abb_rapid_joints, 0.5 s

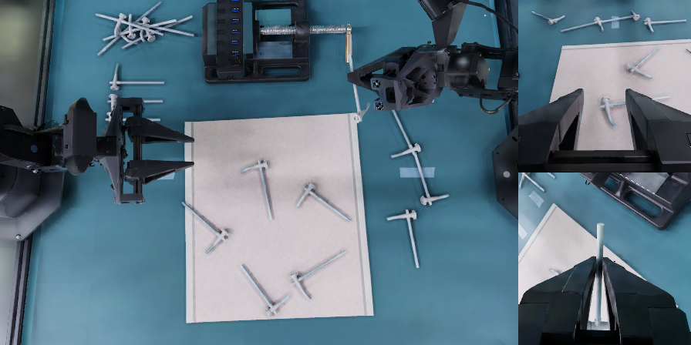R joints -19 -20 54 -7 2 48, 124 -123 164, 27 76 -59, 58 -62 -53, 3. L joints 5 -10 75 3 -55 2, 20 133 136, 5 -98 -21, -100 -4 -7, 29. Camera -159 4 784, 22 3 -97, 0 -100 -3
T_ROB_R: MoveAbsJ [-18.8,-20.4,54.1,-7.4,2.3,48.2], vmax, fine, tool0;
T_ROB_R: g_MoveTo 2.9;
T_ROB_L: MoveAbsJ [5.4,-9.7,74.9,3.2,-54.7,2.3], vmax, fine, tool0;
T_ROB_L: g_MoveTo 29.2;

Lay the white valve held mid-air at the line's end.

T_ROB_R: MoveAbsJ [-4.0,-5.9,57.7,1.1,-43.8,11.1], vmax, fine, tool0;
T_ROB_R: g_MoveTo 0.0;
T_ROB_L: MoveAbsJ [1.3,9.0,66.7,1.5,-78.4,-0.2], vmax, fine, tool0;
T_ROB_L: g_MoveTo 29.7;
